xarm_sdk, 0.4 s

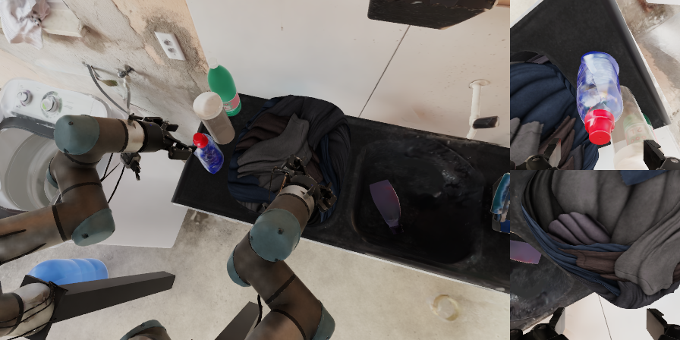R 604 -456 291, 65 -14 -75, 48 84 26, 87. L 617 -76 285, 43 -26 -86, 53 85 2, 88. Camera 389 -446 960, 26 20 -94, 28 -95 -13
right.set_servo_cartesian([604.2, -455.8, 290.8, 161.0, 37.9, 138.2])
right.set_gripper_position(847)
left.set_servo_cartesian([617.4, -75.5, 284.6, 178.9, 30.2, 147.2])
left.set_gripper_position(849)

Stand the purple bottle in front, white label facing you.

right.set_servo_cartesian([603.9, -455.9, 290.8, 161.0, 37.9, 138.1])
right.set_gripper_position(850)
left.set_servo_cartesian([613.6, 14.3, 328.8, 179.0, 29.9, 147.4])
left.set_gripper_position(847)
